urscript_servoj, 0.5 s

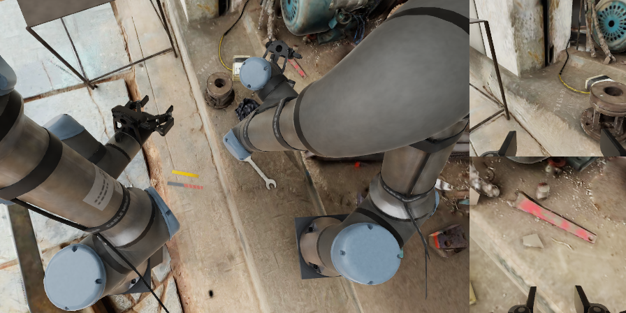R joints -52 -120 -130 -14 55 66, 542 -217 106, 41 -40 -82, -53 -83 14, 40. L joints -53 -112 -144 -146 -34 217, 450 174 158, 83 -42 -37, -45 -89 0, 81. Camera 78 -3 909, 24 -5 -97, -7 -100 4
servoj([-0.9018, -2.0969, -2.2729, -0.2470, 0.9667, 1.1600]) # right
rq_move(139) # right
servoj([-0.9203, -1.9603, -2.5209, -2.5466, -0.5892, 3.7943]) # left
rq_move(19) # left

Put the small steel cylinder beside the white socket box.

servoj([-1.0616, -2.3311, -1.9039, -0.3871, 0.7901, 1.4319]) # right
rq_move(128) # right
